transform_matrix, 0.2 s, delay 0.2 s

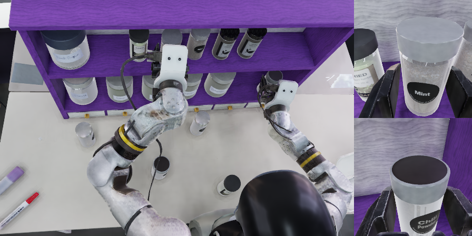R 429 -230 126, 97 -17 -19, -17 -99 1, 43. L 418 94 305, 98 -9 -16, -9 -100 0, 42. Camera 13 201 859, 38 -17 -91, -12 -98 13
right matrix: 0.184 -0.170 0.968 0.429 -0.024 -0.985 -0.168 -0.230 0.983 0.007 -0.186 0.126; gripper: 0.043
left matrix: 0.160 -0.093 0.983 0.418 -0.012 -0.996 -0.092 0.094 0.987 0.003 -0.160 0.305; gripper: 0.042

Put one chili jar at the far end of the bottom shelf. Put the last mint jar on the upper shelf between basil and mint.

right matrix: 0.177 -0.167 0.970 0.439 -0.029 -0.986 -0.165 -0.231 0.984 0.001 -0.179 0.123; gripper: 0.000
left matrix: 0.151 0.047 0.987 0.438 0.001 -0.999 0.047 0.093 0.989 -0.006 -0.151 0.299; gripper: 0.000
